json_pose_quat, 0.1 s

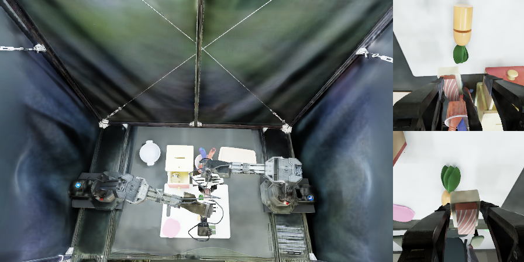R -6 -64 114, -29 -1 -96, 7 -100 -1, 35. L -75 -44 145, 18 0 -98, 0 100 0, 55. Camera -212 11 1236, 44 -1 -90, 2 -100 2
{"right": {"position": [-0.006, -0.064, 0.114], "rotation": [0.000, -0.988, -0.036, 0.148], "gripper": 0.035}, "left": {"position": [-0.075, -0.044, 0.145], "rotation": [0.089, -0.002, 0.996, 0.001], "gripper": 0.055}}

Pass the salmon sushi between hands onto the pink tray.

{"right": {"position": [0.016, -0.100, 0.127], "rotation": [0.003, -0.987, -0.062, 0.147], "gripper": 0.022}, "left": {"position": [-0.082, -0.008, 0.141], "rotation": [0.111, 0.004, 0.994, 0.000], "gripper": 0.056}}
